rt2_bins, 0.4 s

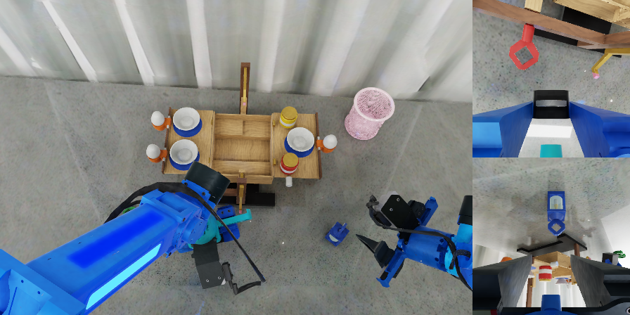R 322 -241 131, 45 54 -71, -77 64 0, 48. L 327 40 77, 15 -22 -96, 19 -95 25, 40. Camera 145 4 802, 42 0 -91, 1 -100 1

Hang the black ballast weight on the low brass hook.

0 128 128 128 128 128 128 105 139 91 114 167 122 88 255
